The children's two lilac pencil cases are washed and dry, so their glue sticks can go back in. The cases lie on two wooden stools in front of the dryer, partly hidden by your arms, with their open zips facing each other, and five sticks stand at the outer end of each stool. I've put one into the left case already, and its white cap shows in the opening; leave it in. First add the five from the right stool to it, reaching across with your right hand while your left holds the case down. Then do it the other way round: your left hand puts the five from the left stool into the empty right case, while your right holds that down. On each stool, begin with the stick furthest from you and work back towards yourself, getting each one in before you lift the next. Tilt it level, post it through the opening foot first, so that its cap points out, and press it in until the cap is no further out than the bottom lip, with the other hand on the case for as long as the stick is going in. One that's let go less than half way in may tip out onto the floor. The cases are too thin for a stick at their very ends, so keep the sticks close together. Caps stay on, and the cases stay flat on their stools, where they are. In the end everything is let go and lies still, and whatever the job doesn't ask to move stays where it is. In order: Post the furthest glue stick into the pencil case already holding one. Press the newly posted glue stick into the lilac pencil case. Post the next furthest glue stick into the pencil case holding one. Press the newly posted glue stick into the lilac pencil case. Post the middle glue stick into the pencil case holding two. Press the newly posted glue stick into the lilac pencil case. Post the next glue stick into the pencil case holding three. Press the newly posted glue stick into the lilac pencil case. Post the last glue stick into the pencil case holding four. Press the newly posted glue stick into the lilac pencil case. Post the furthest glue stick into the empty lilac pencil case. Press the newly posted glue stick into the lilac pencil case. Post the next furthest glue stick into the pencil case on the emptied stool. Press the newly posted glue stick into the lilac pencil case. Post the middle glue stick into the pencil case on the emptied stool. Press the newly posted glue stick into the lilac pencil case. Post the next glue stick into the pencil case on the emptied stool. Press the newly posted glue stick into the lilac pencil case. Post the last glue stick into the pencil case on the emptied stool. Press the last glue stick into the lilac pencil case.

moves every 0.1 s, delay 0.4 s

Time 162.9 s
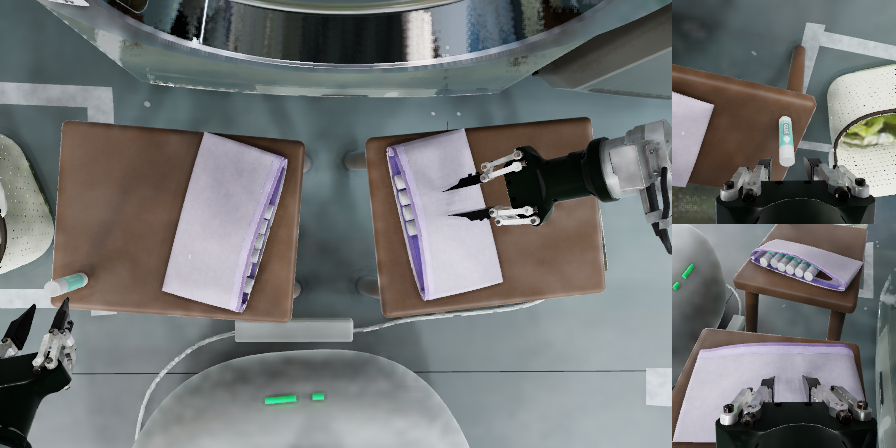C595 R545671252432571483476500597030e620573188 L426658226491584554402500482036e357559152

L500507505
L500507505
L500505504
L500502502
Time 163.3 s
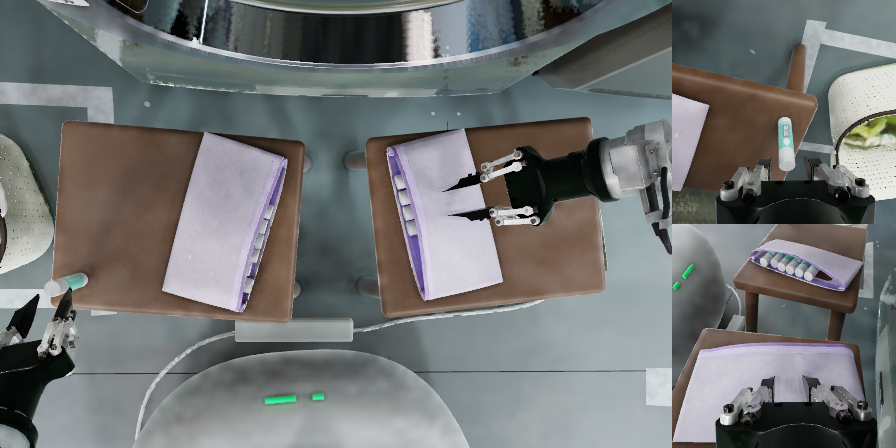C595 R545671252432571483476500597030e620573188 L425661228491584553402500482036e357560154

hold
hold
hold
L501500501500500500464
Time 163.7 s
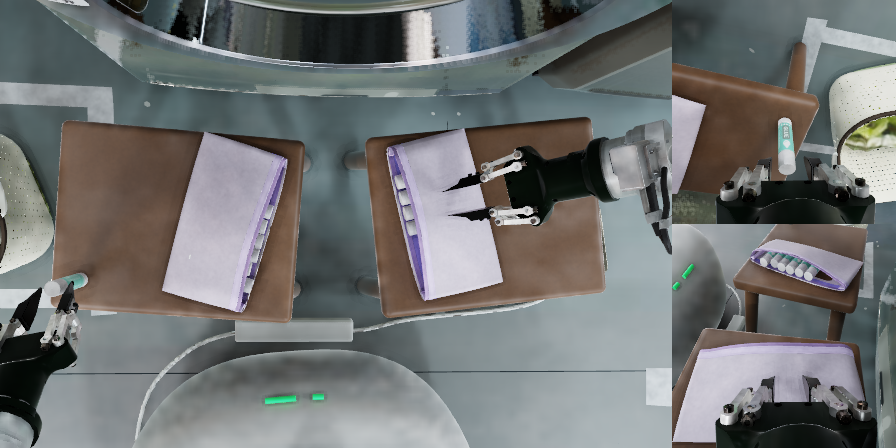C595 R545671252432571483476500597030e620573188 L425664229490584553402500482036e358561156

L501500500500500500464
L501500500500500500476
L500500500500500500483
L500500500500500500483
L500500500500500500483
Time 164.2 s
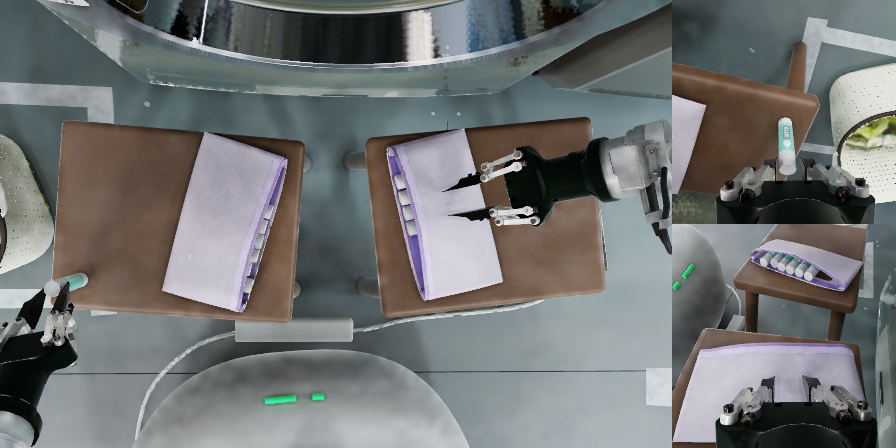C595 R545671252432571483476500597030e620573188 L425664229491584554402500482025e358561156

L505484500497496496490
L509469500495493492490
L516463505495491489490
L520469503493489487490
L526475504493490487490
L529480505493490488490
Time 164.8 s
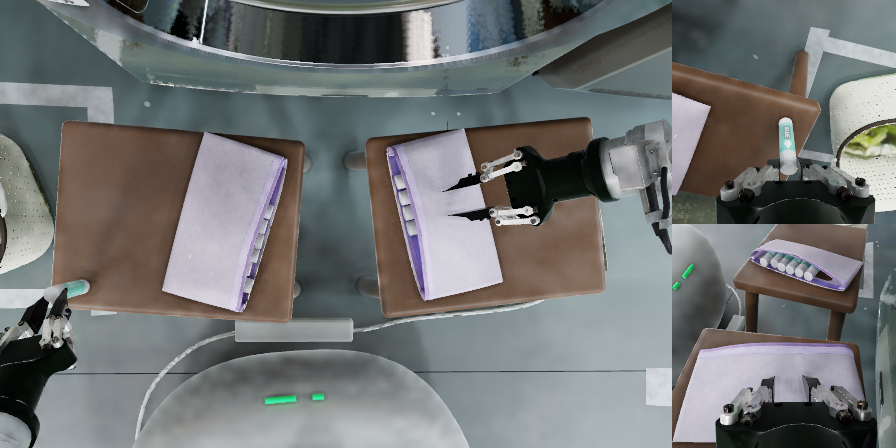C595 R545671252432571483476500597030e620573188 L426663228491586550402502479018e358561156

L531486505493489488490
L531490505493489488490
L531494504492489488490
L532497504493488487490
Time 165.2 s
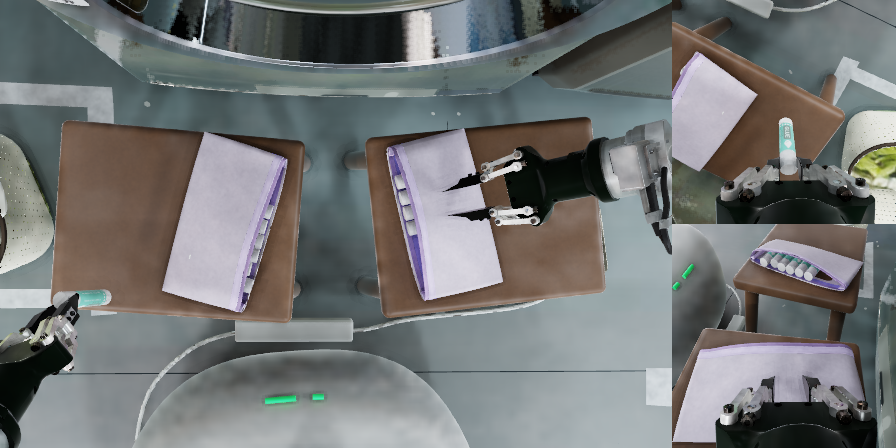C595 R545671252432571483476500597030e620573188 L436650227502592538409518461018e358559157

L533500504493488487490
L532503501491489487490
L532504503492489487490e507514514
L531506503492488488490e507517512
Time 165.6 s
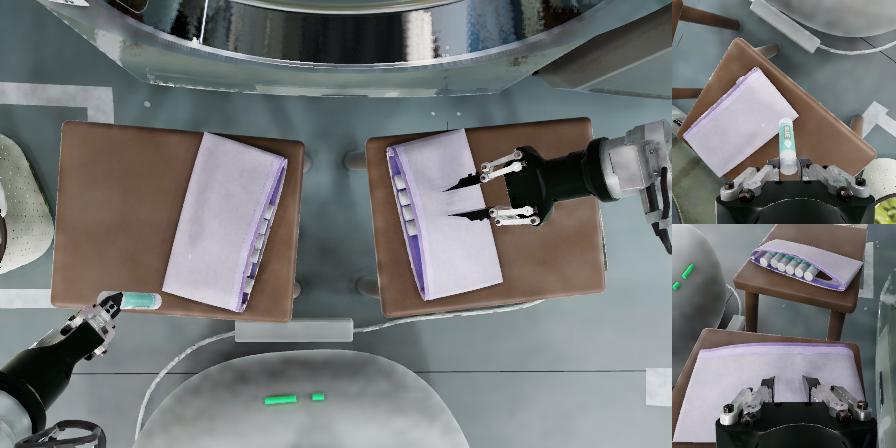C595 R545671252432571483476500597030e620573188 L449647228514595528422528444018e360560166

L532508501491489488490
L531508503492489487490
L530510503492488487490
L530511502491488488490
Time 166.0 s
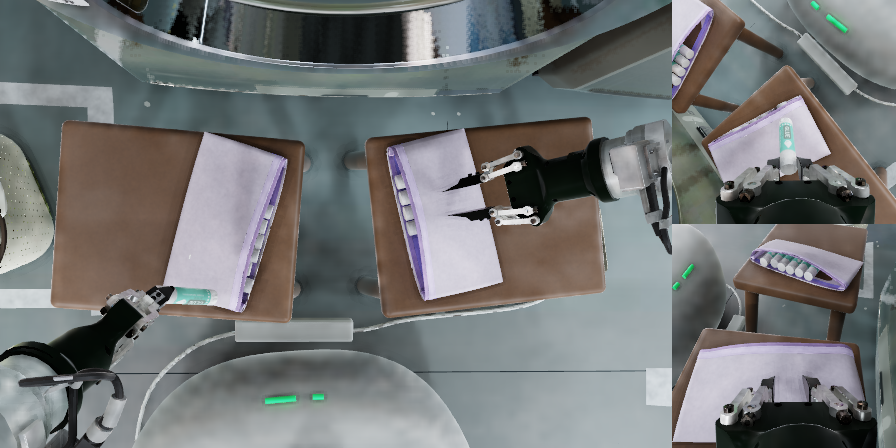C595 R545671252432571483476500597030e620573188 L462648228527594521437534430018e363563171

L530512502491489488490
L529513503491489487490
L528514503491488487490
L529514503491488487490
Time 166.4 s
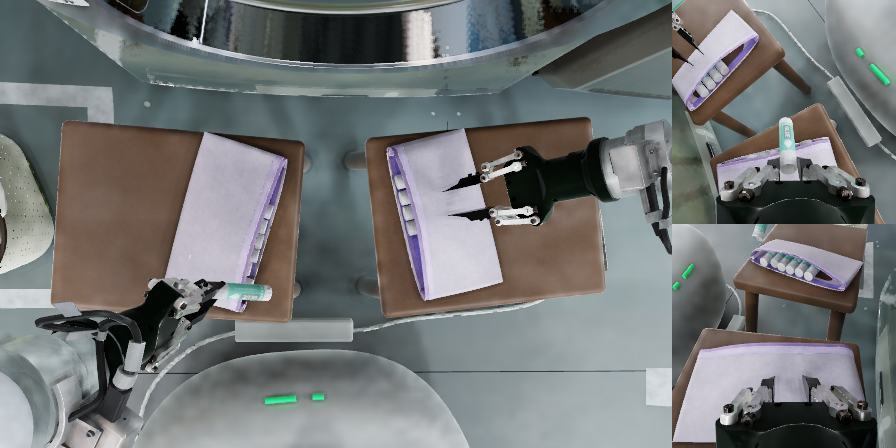C595 R545671252432571483476500597030e620573188 L477652229543589515459534415018e366569176

L529515502491489488490
L528516502492489488490
L528517503492489487490e510530496
L527518503491489487490e511531494
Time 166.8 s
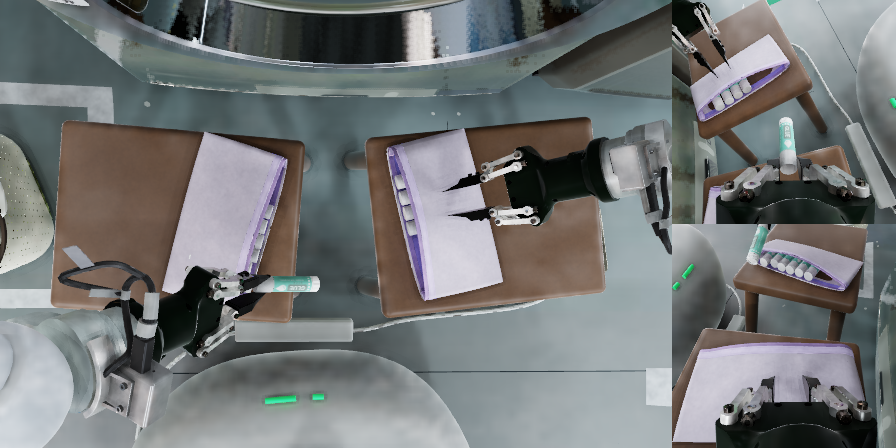C595 R545671252432571483476500597030e620573188 L490657229558581512480528406018e368577178

L524517504491489488490
L519515504493491490490
L515513504495493492490
L508507503497496496490
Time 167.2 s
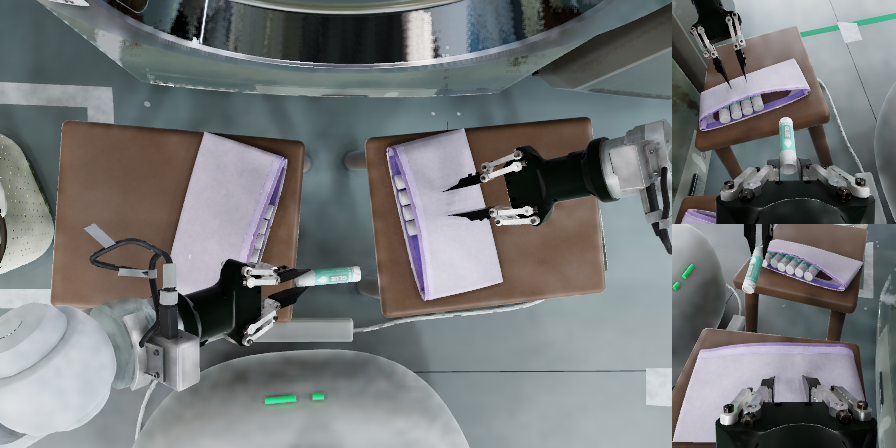C595 R545671252432571483476500597030e620573188 L502664230570570513500518402018e372587178

L507505503498496497490
L508505504498496496490
L508507501497497495490
L506506503498497496490
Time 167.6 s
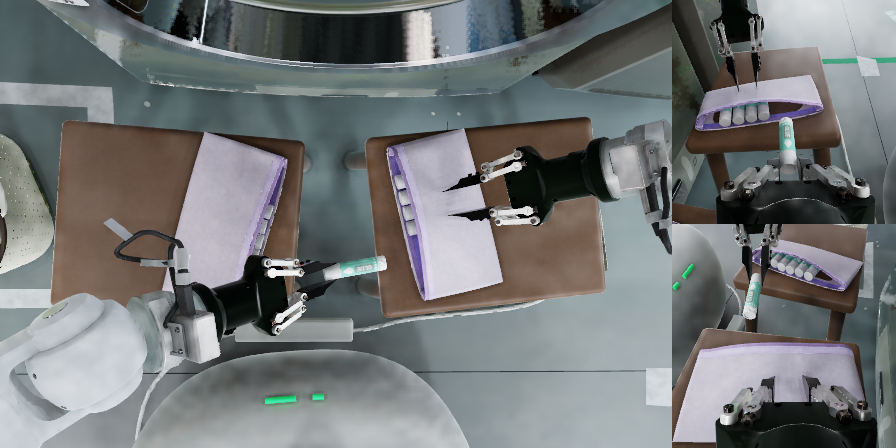C595 R545671252432571483476500597030e620573188 L510669231577562516513508401018e376596177

L505504503498497497490
L506503503498497497490
L506504503499497497490
L505503502499497497490
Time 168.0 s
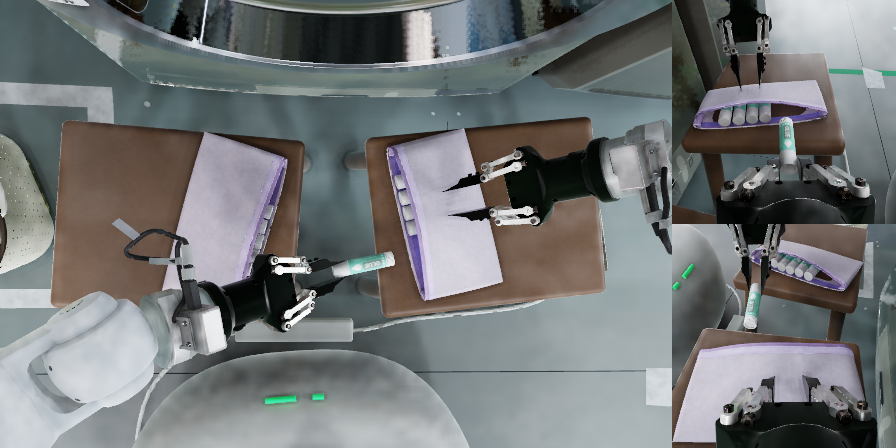C595 R545671252432571483476500597030e620573188 L513672232580558517519504402018e378599176

L502501501
L501499502
L501499502
L501499502
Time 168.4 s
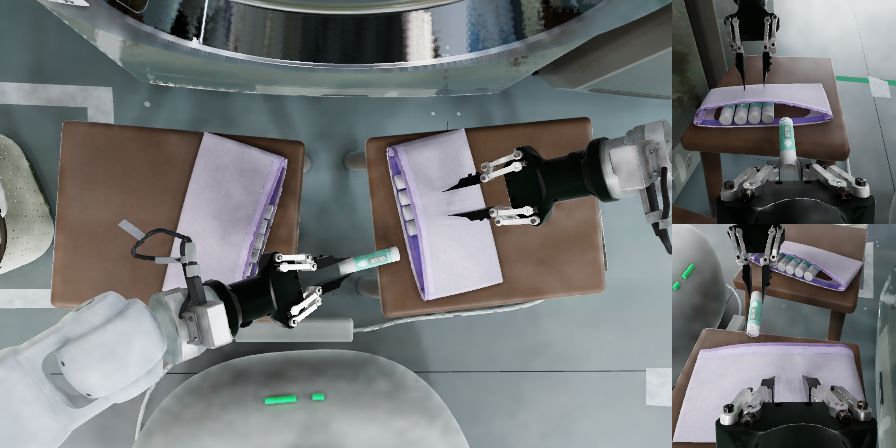C595 R545671252432571483476500597030e620573188 L515674232581555519523501403018e379601176

L500499502
L500498501
hold
hold
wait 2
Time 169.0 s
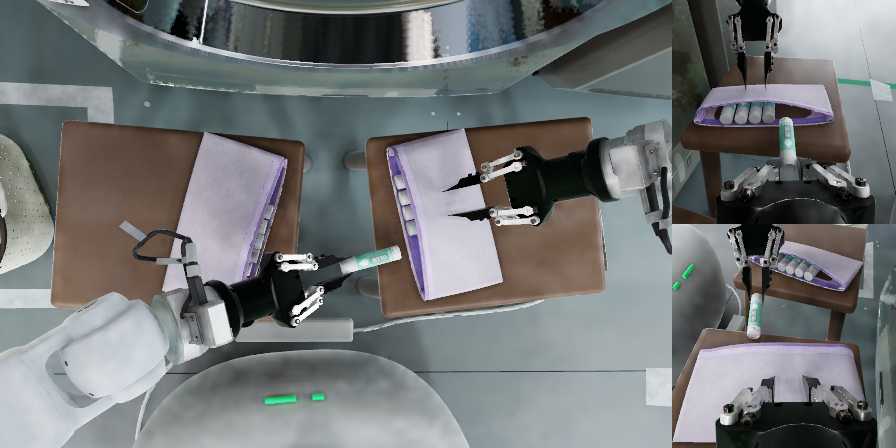C595 R545671252432571483476500597030e620573188 L515674233582554520524500403018e380602176

L515503502
L527505504
L527505503
L519505506
L516504508
L515502507
L512502506
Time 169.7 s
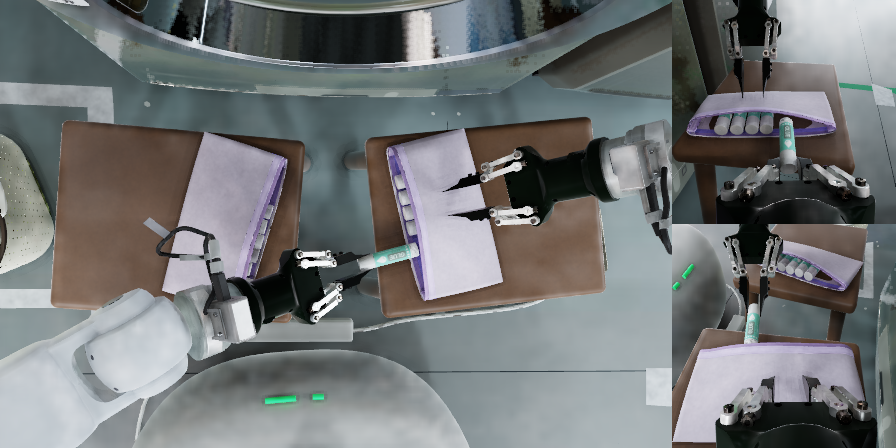C595 R545671252432571483476500597030e620573188 L523674234582554520524500403018e384606178

L509502505
L508502503
L506502503
L507502503
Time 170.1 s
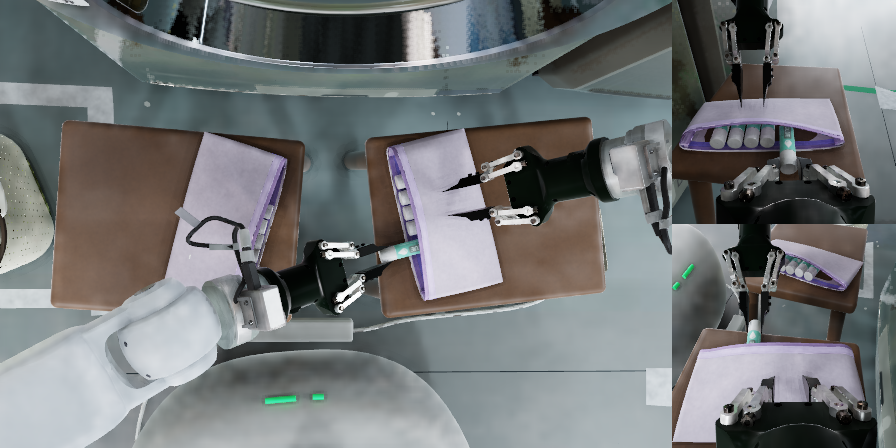C595 R545671252432571483476500597030e620573188 L529675236582554520524500403018e389609182

L507502504
L506502503
L503501502
hold
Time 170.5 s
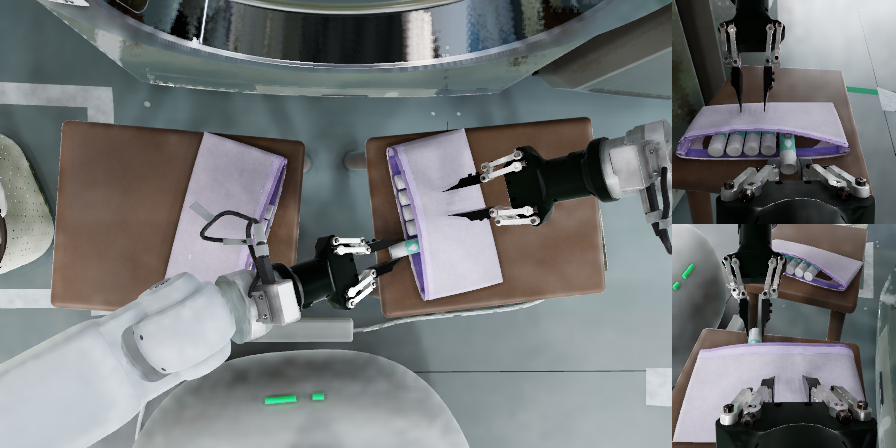C595 R545671252432571483476500597030e620573188 L532676237582554520524500403018e392610183

hold
hold
L495501500500501501514
L491500499500501501508
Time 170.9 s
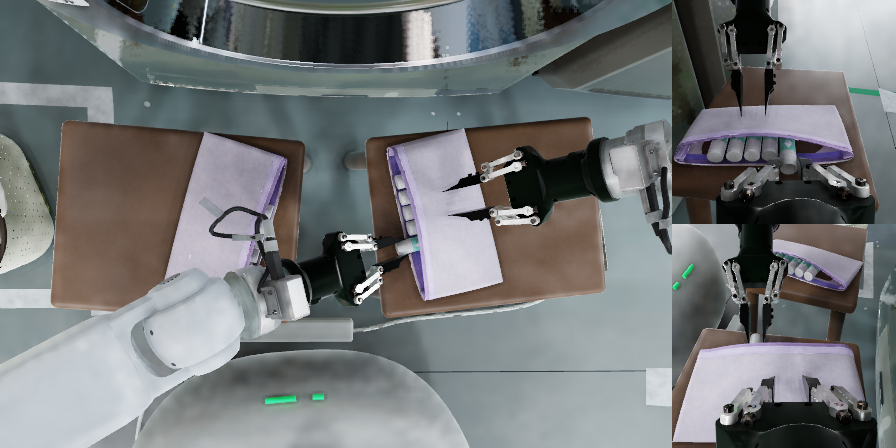C595 R545671252432571483476500597030e620573188 L534676238582554520524500403018e394611184

L490500499500500500505
L492499497
L493499497
L492500497
L493500497
L495500497
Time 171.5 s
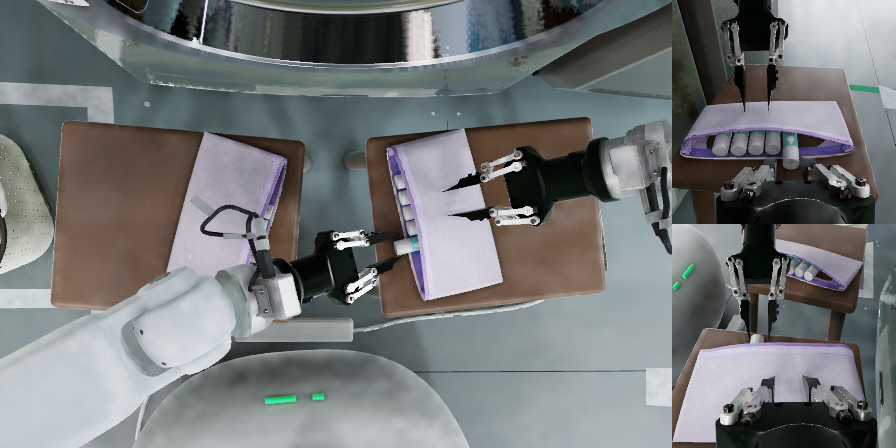C595 R545671252432571483476500597030e620573188 L532676239581554520524500403026e392610184

L498499498
hold
hold
hold
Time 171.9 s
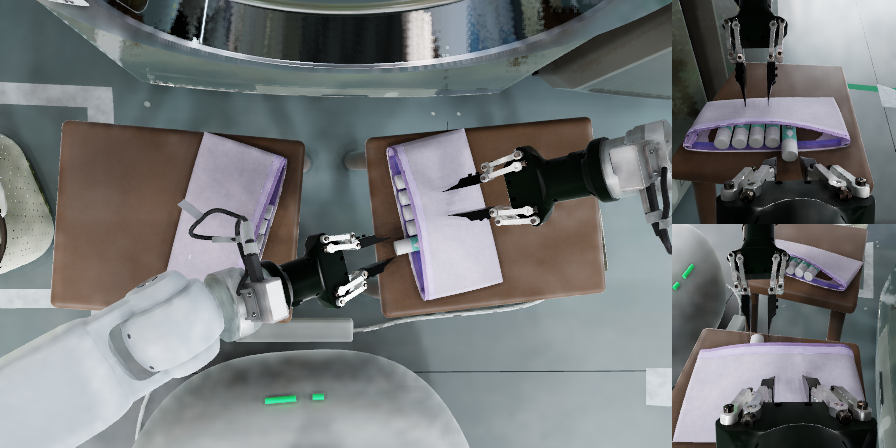C595 R545671252432571483476500597030e620573188 L529676238582554520523500403025e390609183

L501500499500500500483
L502501499500500500483
L507501500500500500489
L511500502
L511501502
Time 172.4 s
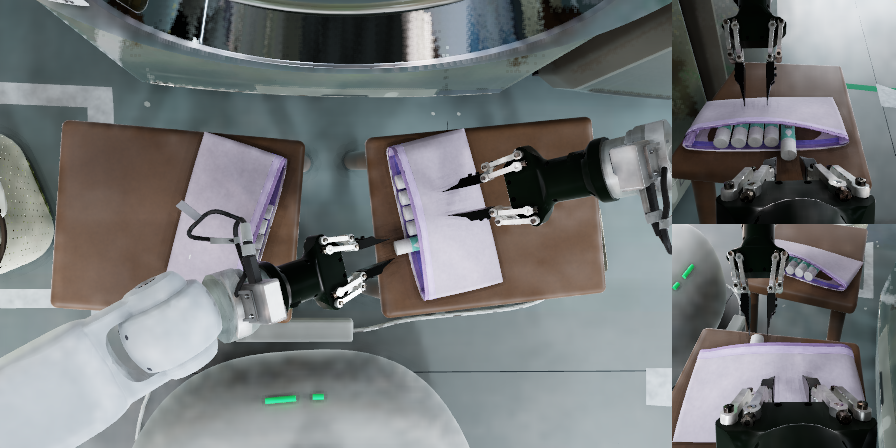C595 R545671252432571483476500597030e620573188 L529676237582554520523500403025e389608182

L508501503
L507501503
L507500503
L507501504
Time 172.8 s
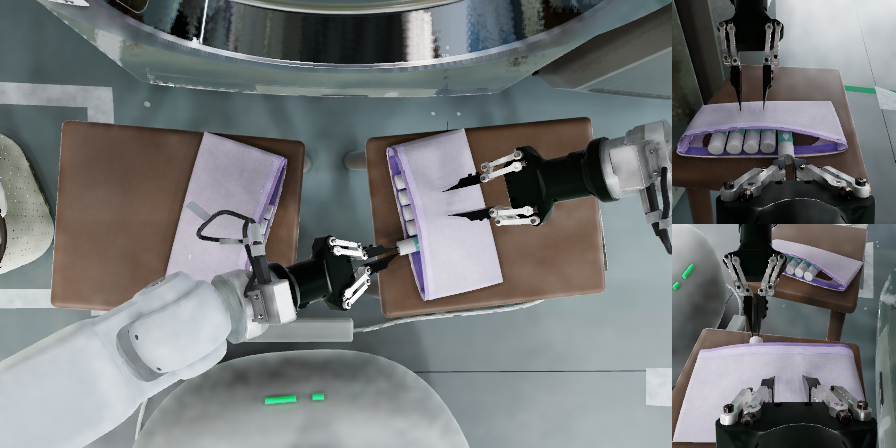C595 R545671252432571483476500597030e620573188 L531676237582554519523500403007e391609183

L506500503
L503500503
L501501502
hold
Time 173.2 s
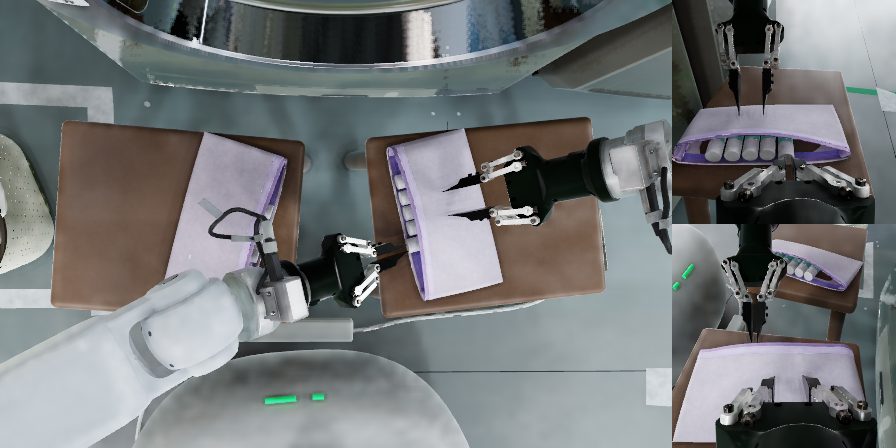C595 R545671252432571483476500597030e620573188 L534676238582554519523500403007e393611184

hold
hold
R500494500 L490490499500500501530
R500488500 L478480496500500501530
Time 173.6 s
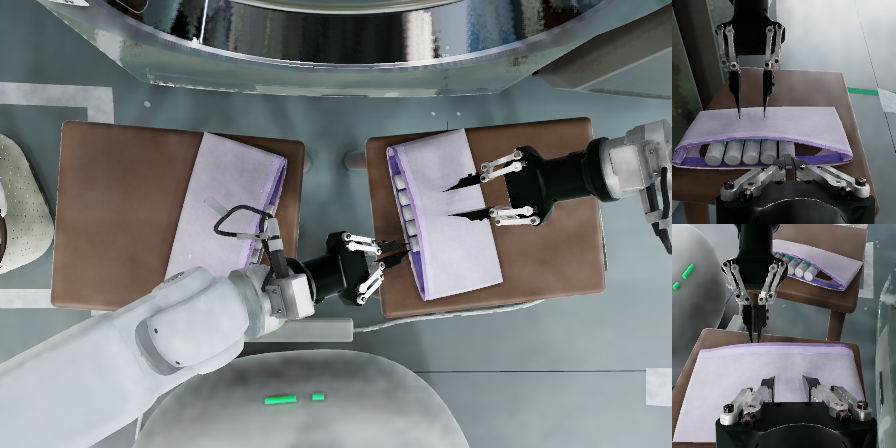C595 R545671252432571483476500597030e620573188 L535676238582554519523500403007e394611185

R500483500 L473474496500500500521
R501485503 L484482496500500499505
R503473504 L476479494
R505459504 L462472490
R504467506 L465475494
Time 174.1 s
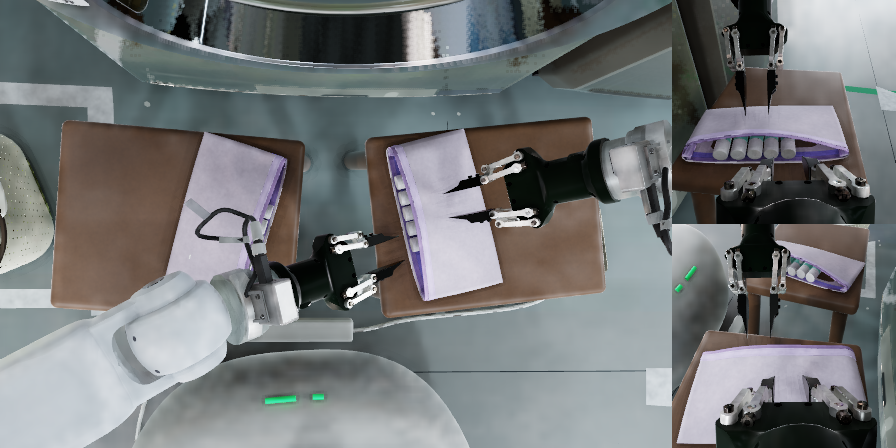C595 R545669251432572482476501597030e620572188 L530672237581555519524500403033e389607183

R501486504 L481482495
R500496501 L489487495
R500496502 L489491497
R500496502 L491492498
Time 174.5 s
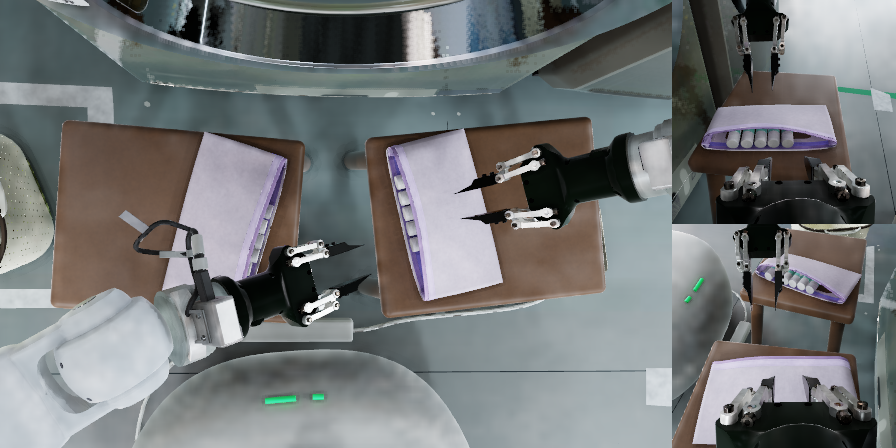C595 R547660252433572482476501597030e622569186 L517663235581555520524499403036e379600178

R500495502 L493493499
R500497502 L494494499e496499493
R500498501e499493503 L494494499e496499493
Re499492503 L493496498
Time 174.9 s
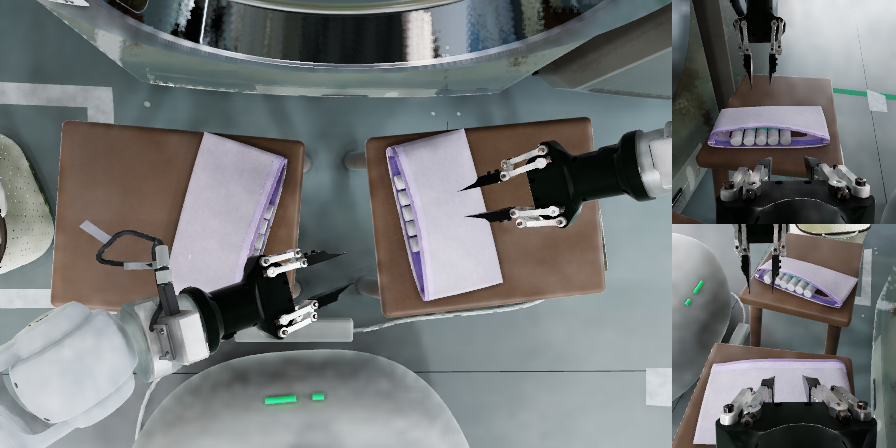C595 R547658252432572483476501597030e623568185 L512659233581555519524499403036e374595174

L493496498
L496498498
L499499499
hold
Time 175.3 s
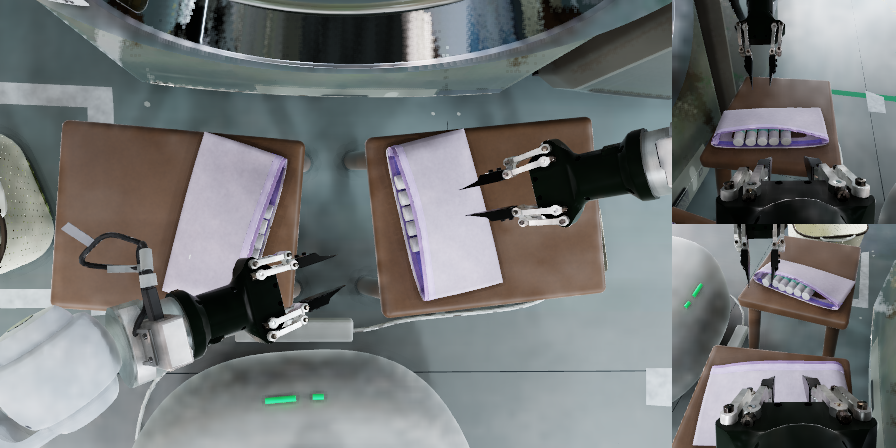C595 R547657252432571483476500597030e623567185 L509656233582554520524500403036e372594172

hold
hold
hold
hold
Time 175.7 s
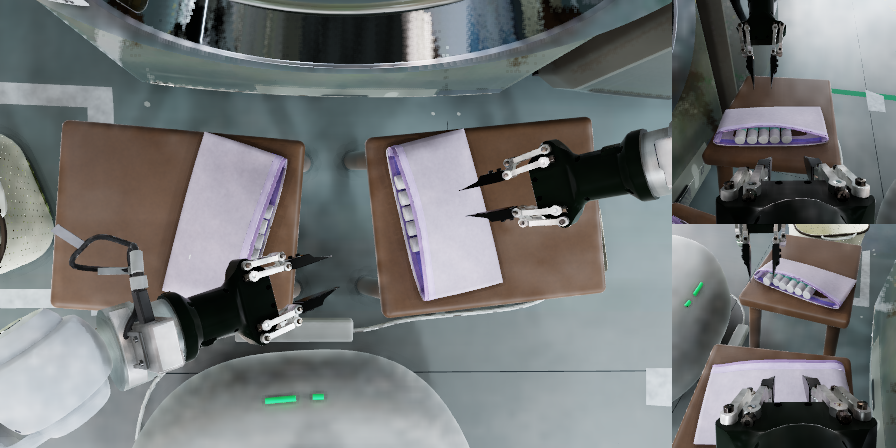C595 R547657252432571483476500597030e623566186 L508656232582554520524500403036e371593171

hold
hold
hold
hold
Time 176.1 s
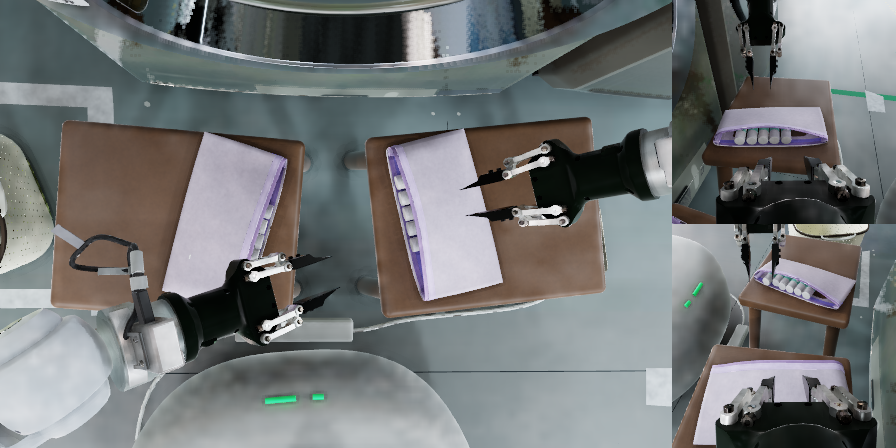C595 R547657252432571483476500597030e623566186 L508655232582554520524500403036e371593171

hold
hold
hold
hold
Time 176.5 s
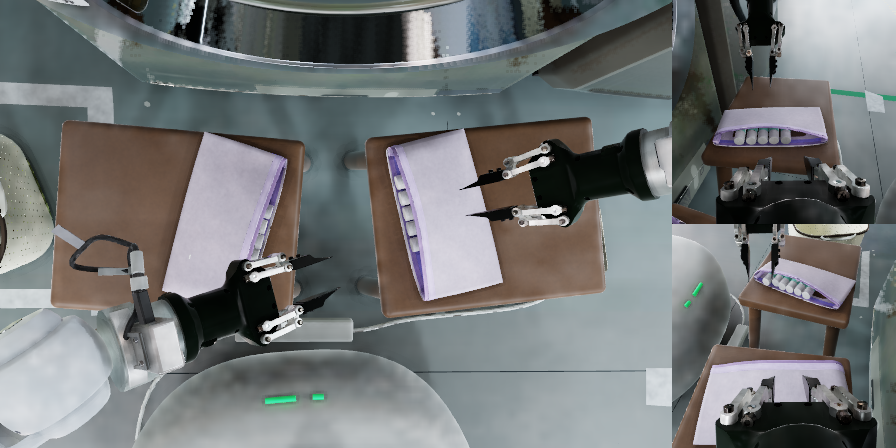C595 R547657252432571483476500597030e623566186 L508655232582554520524500403036e371593171

hold
hold
hold
hold
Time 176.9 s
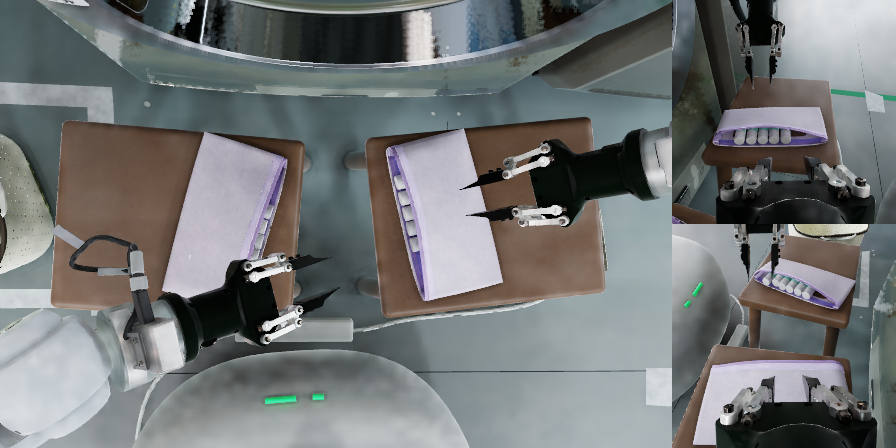C595 R547657252432571483476500597030e623566186 L508656232582554520524500403036e371593171

done
